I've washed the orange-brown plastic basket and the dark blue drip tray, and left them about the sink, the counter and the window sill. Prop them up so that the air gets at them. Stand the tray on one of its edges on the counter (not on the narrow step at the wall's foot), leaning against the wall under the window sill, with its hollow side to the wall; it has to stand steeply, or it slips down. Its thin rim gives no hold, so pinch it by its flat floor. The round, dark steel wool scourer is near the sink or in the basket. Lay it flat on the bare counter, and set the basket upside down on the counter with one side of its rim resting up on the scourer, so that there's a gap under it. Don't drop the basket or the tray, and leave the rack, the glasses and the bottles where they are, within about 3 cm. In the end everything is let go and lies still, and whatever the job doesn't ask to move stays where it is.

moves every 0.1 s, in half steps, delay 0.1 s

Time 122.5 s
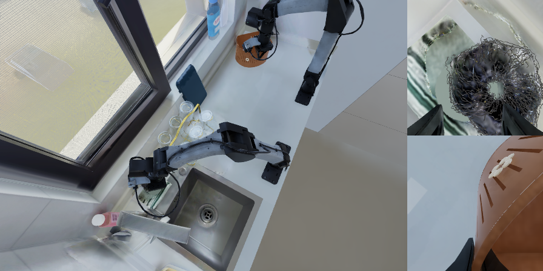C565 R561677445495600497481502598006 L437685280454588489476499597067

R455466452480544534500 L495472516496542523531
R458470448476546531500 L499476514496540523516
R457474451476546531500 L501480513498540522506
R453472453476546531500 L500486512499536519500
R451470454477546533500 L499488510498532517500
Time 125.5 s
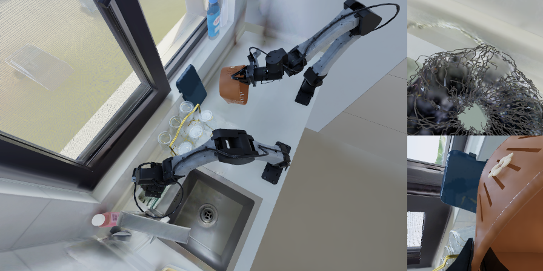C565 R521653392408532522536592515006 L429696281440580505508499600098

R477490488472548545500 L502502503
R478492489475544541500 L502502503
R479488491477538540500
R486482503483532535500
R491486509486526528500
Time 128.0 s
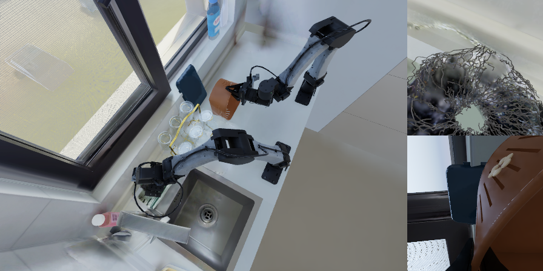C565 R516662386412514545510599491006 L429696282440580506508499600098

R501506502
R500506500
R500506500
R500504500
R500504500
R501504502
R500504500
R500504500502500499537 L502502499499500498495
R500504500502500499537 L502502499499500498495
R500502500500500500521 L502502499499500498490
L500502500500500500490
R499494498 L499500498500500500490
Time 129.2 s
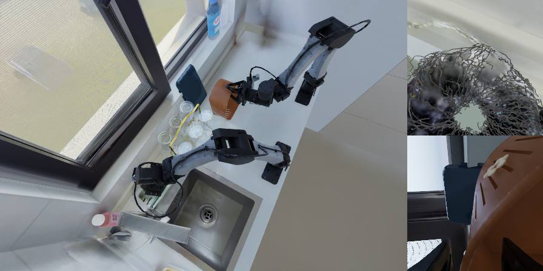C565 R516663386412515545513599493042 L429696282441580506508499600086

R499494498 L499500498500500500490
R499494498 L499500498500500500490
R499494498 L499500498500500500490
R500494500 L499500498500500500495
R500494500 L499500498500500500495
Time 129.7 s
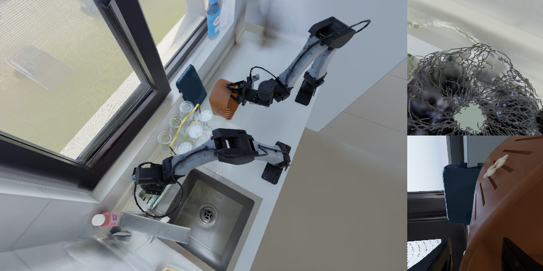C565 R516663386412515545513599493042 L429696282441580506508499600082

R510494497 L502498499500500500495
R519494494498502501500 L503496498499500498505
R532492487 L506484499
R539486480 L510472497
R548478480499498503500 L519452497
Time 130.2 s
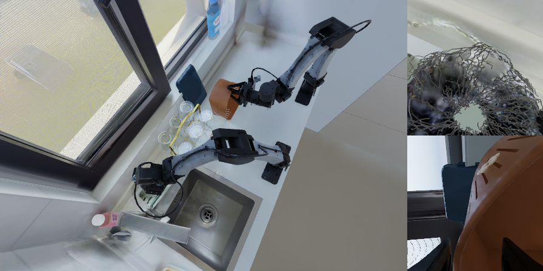C565 R519664384412515545513599493042 L430696282441581506508499600082

R551474485499496503500 L523436496
R542478493 L520432496
R537478496498496501500 L517426493
R532482496498494501500 L511424491499500510500
R535484497500494500500 L509420491498500513500
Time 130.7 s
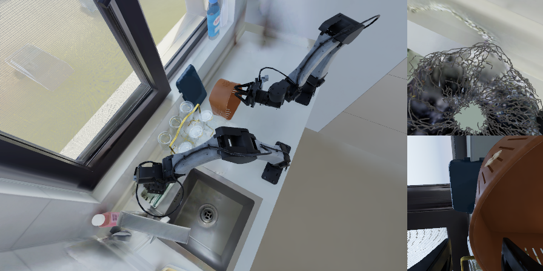C565 R526661381410514542512599493042 L434694283446584507508497600082

R528486496 L505422493498502513500
R523486496500494500500 L499430494498502513500
R521488500 L496440493498502513500
R522488499500494500500 L493446492498502513500
R521486497500492500500 L492444493497502515500
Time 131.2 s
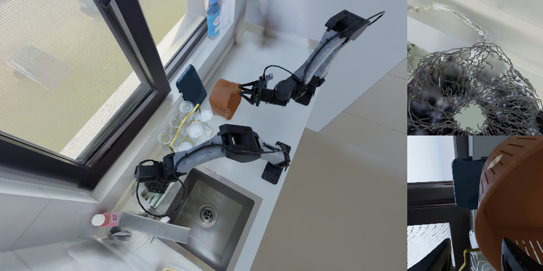C565 R531659381409514539512599492042 L436691283446584507508497600082

R520488496502492499500 L491444491497502515500
R514490497502494499500 L491444491497502515500
R508494493501494497500 L488446491497500515500
R504498495503494496500 L489462492497500511500
R504496495501494497500 L493484495
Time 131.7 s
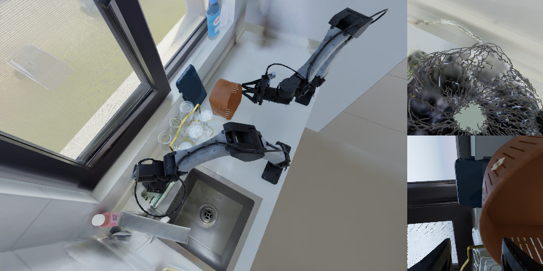C565 R533658381408514538512599493042 L435684282441581506509499600082

R504496495 L497504499
R504496495 L500508500
R503496496 L500508500
R503498496 L500508500
R501500497 L500508500
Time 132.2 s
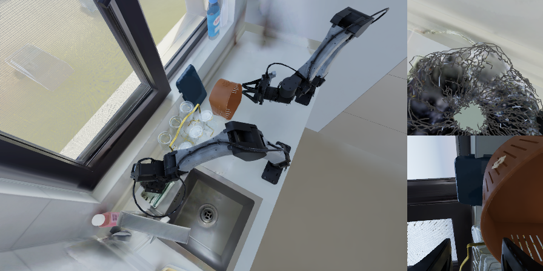C565 R533657380408514536512599493042 L434683282441580506509499600082

L500508500
L500508500
L500508500
L500508500
L500506500
R504506507507498492500 L521484500504502495500
R509512511512494484500 L540462503506506494500
R509512511510494485500 L540462503506506494500
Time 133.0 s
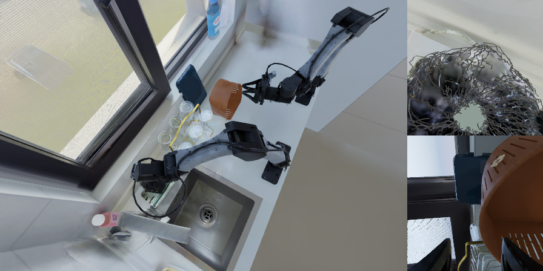C565 R533658380408515535514599494042 L435683282442581507510499600082

R507514512511494483500 L550436504505506497500
R507518512514492481500 L552414508505506502500
R507520517515492478500 L561404512505508502500
R504516516514494483500 L550422509505506502500
R509512525513494479500 L553428514504506500500
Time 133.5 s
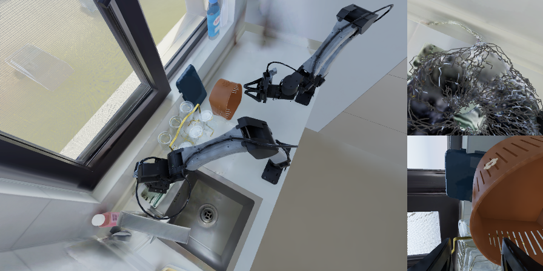C565 R536659381407523530524597501042 L443671282442581510512497599082

R517512534516490475500 L561436519505506497500
R522506545518490471500 L572430522504506495500
R519508538516490475500 L561434519505506497500
R520512537518488470500 L564432524504506500500
R524512539518486467500 L569438530503506498500
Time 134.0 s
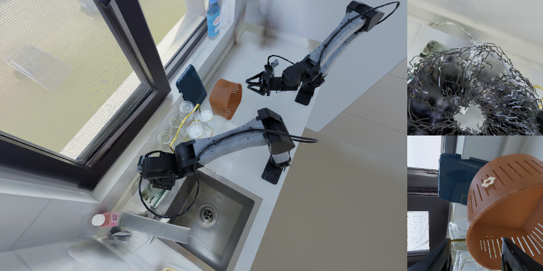C565 R539658387409531527534594507042 L450660284442580512514496599082

R529504548519486464500 L578438537503506496500
R523500538517486472500 L565444535502506499500
R522496536516484471500 L567450543502506499500
R522490536516482471500 L569460555501508497500
R526478543514482472500 L578462567500508496500
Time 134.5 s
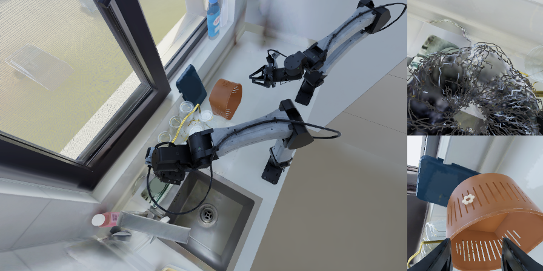C565 R545659396414544524549586517042 L461650287441580513516496599082

R520476532512484477500 L565466555500506496500
R523480529512484477500 L566470553500504496500
R524484530513482474500 L569478554499502494500
R527476540513482474500 L579486564498502492500
R523474533512484480500 L568484552497500495500
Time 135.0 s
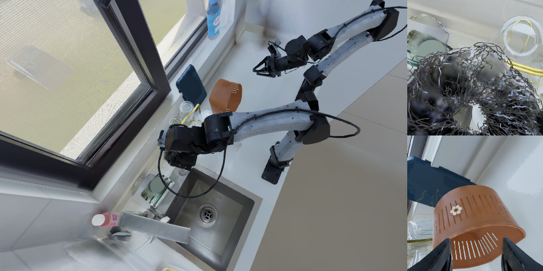C565 R550655405420557520560575527042 L472644300443580516523497597082

R523474529512482480500 L567484550497500495500
R525478529512482477500 L567490550497498495500
R529472541514482476500 L574496560498500492500
R522470531511484483500 L566496548498500492500
R525470529511482483500 L564494545497498495500
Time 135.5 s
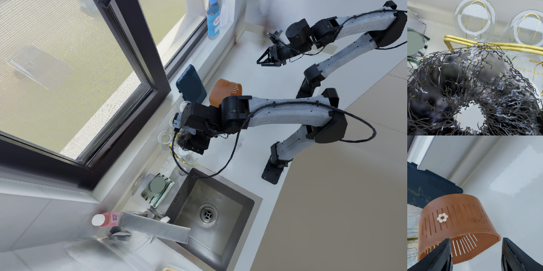C565 R556651413427566519567565535042 L483641313444581518528498596082

R526472531512480480500 L566498546496498493500
R530468543513480479500 L577504556496500493500
R522470531511482483500 L564500542497500495500
R524474528513480482500 L564502538497498495500
R526476531513480479500 L563504540497498495500
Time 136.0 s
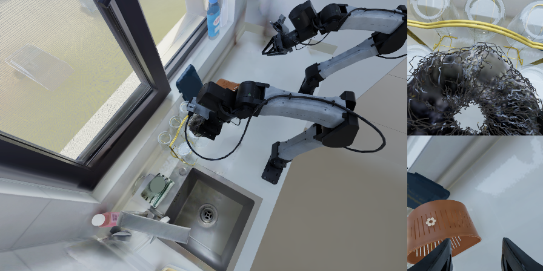C565 R562646420433572517571555544042 L493640323446582520533499595082

R529474544515480478500 L574508551496500493500
R523474538511484483500 L563506539497498495500
R524474535511482483500 L560506533495496496500
R524472539513482482500 L562508534495496496500
R527466549514486481500 L571512545495500496500
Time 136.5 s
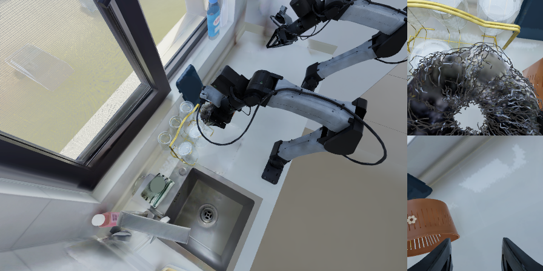C565 R568643429442579519575542552042 L504641336449583522539499592081

R520470539513486486500 L559510532
R521474538512486484500 L557510528496496497500
R527476545511486483500 L556510531497496499500
R530468554512486480500 L566512541497500499500
R524470544512486484500 L552510528
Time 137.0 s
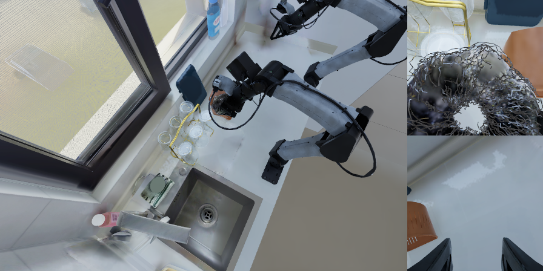C565 R572639438451584522577530556042 L514643347452584525545499589081

R528470546513484482500 L546508520497494499500
R535472554512482477500 L542510518497494499500
R535470559512486477500 L540512519496496500500
R537470562514484476500 L543518524496498500500
R541472562513482474500 L546520529495500498500
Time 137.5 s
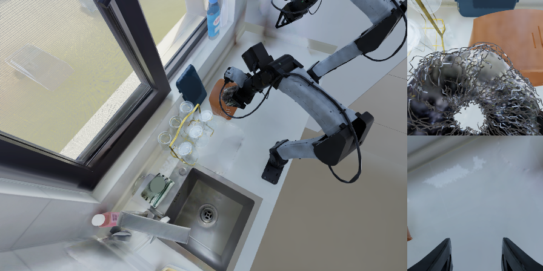C565 R579633450462589526576515563042 L524644356454584529549497587081

R537476555511484478500 L538520523
R530480545510486481500 L539520529496500500500
R525486532508486482500 L542522534497500502500
R526484534509490483500 L551526547497504504500
R522486531507494487500 L539522538
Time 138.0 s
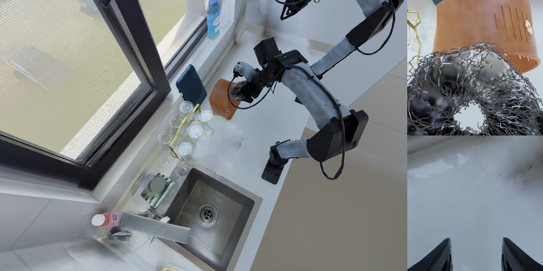C565 R584629459470591528572503569042 L535648366458585532556497583081

R515492524504496491500 L535522538500500504500
R509496516502498495500 L537524541501500506500
R504496511 L526518531
R502494512 L531522535500500504500
R502492512 L531524540501502506500
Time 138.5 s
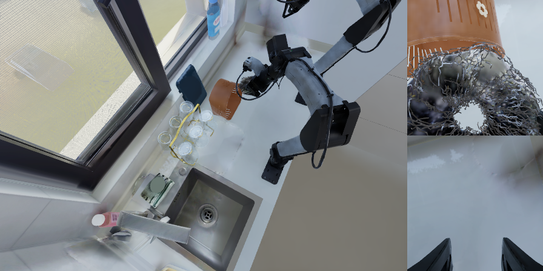C565 R586629460472592528571500571042 L543652375460585534560496580081

R502492512 L526518531501502506500
R501494511 L527526540501502506500
R501498506 L524530544504502507500
L534540557504506507500
L528534546504504507500
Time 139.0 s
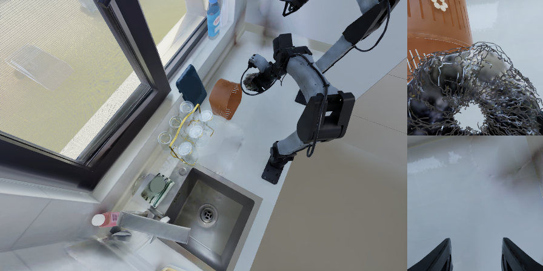C565 R586628462473592529571499570042 L549657384462584538565495576081

L522536547505504509500
L519540551505504509500
L521552559503506510500
L515544549503506510500
L507548546503504510500
